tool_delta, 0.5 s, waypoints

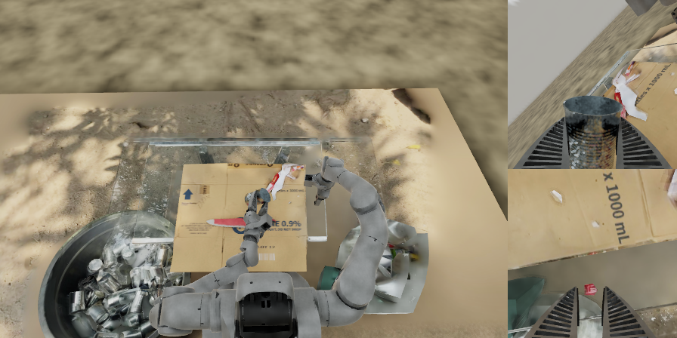R 329 1369 684, 0 100 0, 24 0 97, 35. L 30 1267 647, 18 25 95, 68 67 -30, 70. Camera 1377, 0 84 54, 100 0 0

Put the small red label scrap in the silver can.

R503501501500500500501 L501499500500500500489
